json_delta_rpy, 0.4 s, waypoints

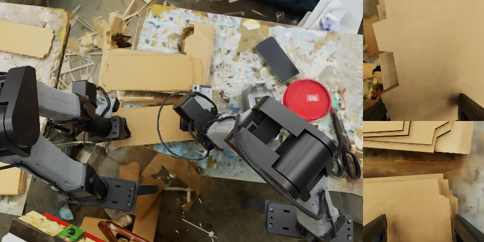R 267 48 50, 42 26 -87, 16 -96 -22, 60. L 171 277 47, -2 -24 -97, 20 -95 23, 61. Camera 51 -1 868, 22 10 -97, 14 -99 -7

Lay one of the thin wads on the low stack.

{"right": {"position": {"x": -5.7, "y": 25.0, "z": 0.5}, "rotation": {"roll": 5.3, "pitch": 0.7, "yaw": 3.0}}, "left": {"position": {"x": 23.2, "y": -3.3, "z": -2.2}, "rotation": {"roll": -1.5, "pitch": -3.9, "yaw": 0.0}, "grip": 0.61}}
